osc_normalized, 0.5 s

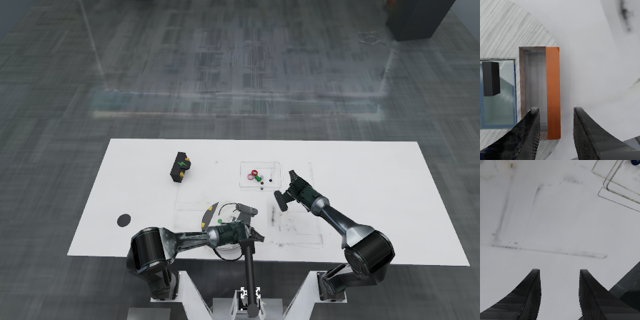R 316 -210 148, 40 -23 -89, 87 39 29, 30. L 170 14 99, 28 -10 -95, -34 -94 0, 26. Camera -110 8 1059, 53 2 -85, 1 -100 -2

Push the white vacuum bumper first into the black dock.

[0.000, 0.000, 0.000, 0.000, 0.000, 0.000, 0.38, 0.047, 0.011, -0.143, -0.003, -0.001, -0.002, 0.45]
